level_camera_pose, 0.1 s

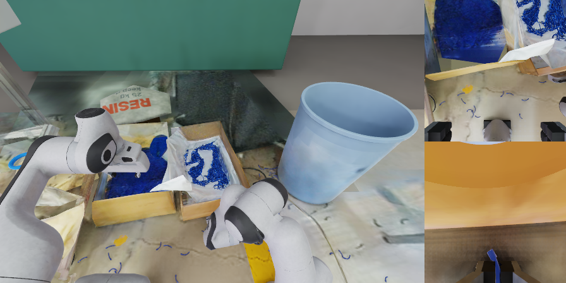R 59 1084 428, -4 96 27, 99 0 16, 4. L -332 564 389, -2 100 -2, 100 2 0, 78. Camera 1099, 0 71 71, 100 1 0
R515771357496596527599500516004 L417641347498600498600502500078

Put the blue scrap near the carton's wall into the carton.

R515767356496596527599500516000
